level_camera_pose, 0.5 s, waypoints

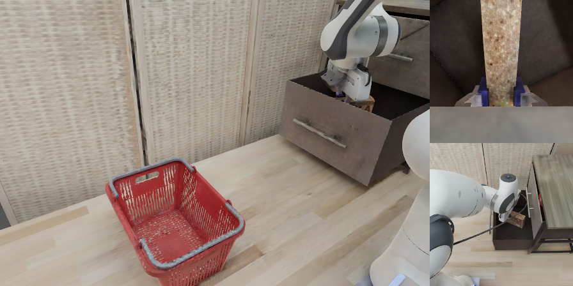R 409 354 851, 6 100 3, 9 3 -100, 27. Camera 544, 1 51 86, 100 -3 0
R602588463506600503509503400027

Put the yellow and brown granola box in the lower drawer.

R603595464502600501514501401025
